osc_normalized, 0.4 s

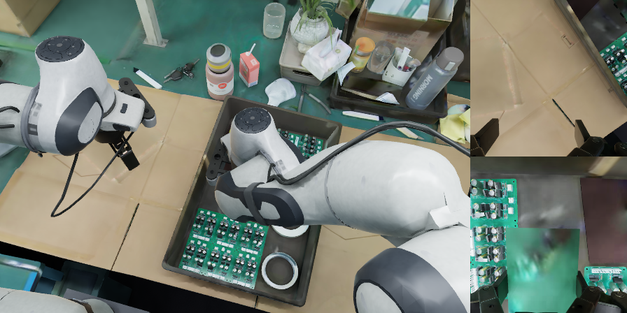R 418 9 79, -3 -1 -100, 100 -1 -3, 75. L 388 308 238, 0 1 -100, -63 -78 -1, 88. Camera 76 -46 974, 45 11 -89, 25 -97 0

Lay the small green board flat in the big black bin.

[-0.001, -0.001, -0.073, 0.006, 0.000, 0.005, 0.19, 0.000, 0.004, 0.002, 0.000, 0.000, 0.000, -0.99]
